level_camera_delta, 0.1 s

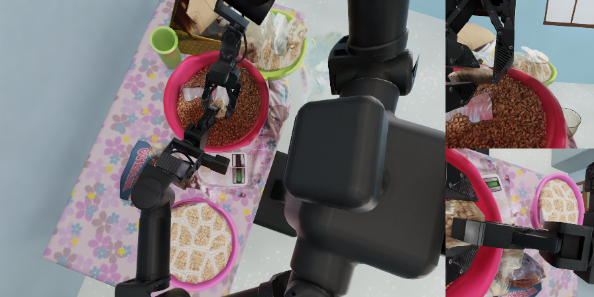R -20 717 228, -20 76 -61, -95 0 31, 60. L -25 715 234, 41 47 78, -12 88 -47, 18. Camera 1027, 0 99 15, 100 0 0

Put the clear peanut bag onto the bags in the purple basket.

R500500499500500500485 L502500500501500499486
